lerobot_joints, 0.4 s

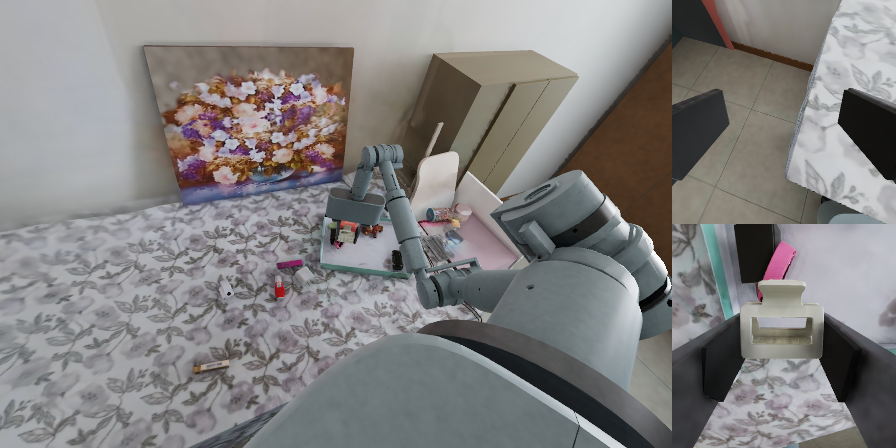R joints 124 -66 -65 -79 12 111 23, 436 -614 101, 0 1 -100, -79 -62 0, 51. L joints -85 -89 105 -118 14 60 -15, 526 400 109, 69 0 -73, 0 -100 0, 88. Base. Head -48 52. Camera 106 -43 862, 37 -56 -74, -72 -67 15
{"right_j1.pos": 124.4, "right_j2.pos": -65.7, "right_j3.pos": -65.1, "right_j4.pos": -79.0, "right_j5.pos": 11.5, "right_j6.pos": 110.6, "right_j7.pos": 23.1, "right_grip.pos": 58, "left_j1.pos": -84.7, "left_j2.pos": -88.9, "left_j3.pos": 104.7, "left_j4.pos": -118.3, "left_j5.pos": 14.2, "left_j6.pos": 59.8, "left_j7.pos": -15.4, "left_grip.pos": 100, "forward.pos": 0.0, "left.pos": 0.0, "turn_left.pos": 0.0, "pan.pos": -48.0, "tilt.pos": 51.9}

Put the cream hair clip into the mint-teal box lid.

{"right_j1.pos": 122.2, "right_j2.pos": -60.2, "right_j3.pos": -62.0, "right_j4.pos": -70.7, "right_j5.pos": 14.6, "right_j6.pos": 103.8, "right_j7.pos": 14.9, "right_grip.pos": 52, "left_j1.pos": -84.7, "left_j2.pos": -88.9, "left_j3.pos": 104.7, "left_j4.pos": -118.3, "left_j5.pos": 14.2, "left_j6.pos": 59.8, "left_j7.pos": -15.4, "left_grip.pos": 99, "forward.pos": 0.0, "left.pos": 0.0, "turn_left.pos": -0.2, "pan.pos": -47.9, "tilt.pos": 51.9}
